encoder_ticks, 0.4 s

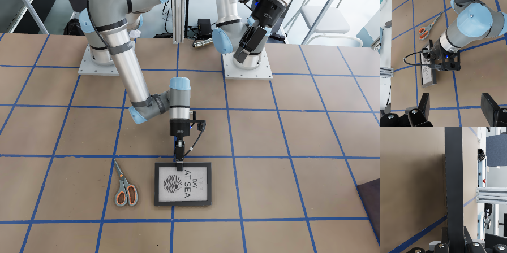R joints 121 -44 108 -213 -117 -74, 620 16 69, 88 1 -48, 48 0 88, 16. L joints -71 -48 -127 -73 55 115, 363 193 353, 46 -44 -77, -83 10 -55, 66. Camera 869 11 802, -50 5 -87, 1 100 5
3428,1552,3277,-380,719,1203,16,1241,1501,598,1218,2675,3362,66

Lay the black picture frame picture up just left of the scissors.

3417,1549,3259,-345,733,1204,57,1241,1501,597,1218,2675,3362,65
